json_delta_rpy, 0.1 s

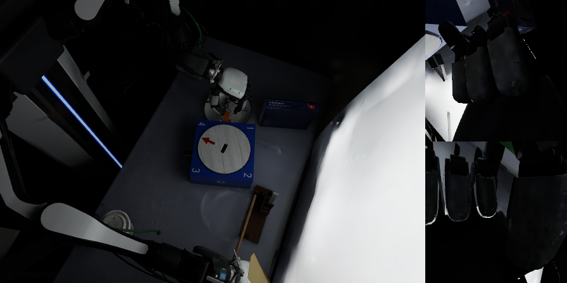R 610 -214 63, -28 39 -88, -96 -11 26, 15, tips 44 94 69, 47 53 74, 26 77 10, 41 75 -2, 54 74 -18. L 392 236 122, 26 -66 -71, 93 36 1, 38, tips 39 -102 76, 40 -38 79, 23 -72 14, 36 -75 1, 53 -72 -12. Camera 560 -223 948, -18 37 -91, 90 44 0

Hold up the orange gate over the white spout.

{"right": {"position": {"x": 0.2, "y": 12.1, "z": -0.7}, "rotation": {"roll": -0.1, "pitch": -0.1, "yaw": -0.4}, "grip": 0.00}, "left": {"position": {"x": -0.1, "y": -0.3, "z": -0.2}, "grip": 0.47}}
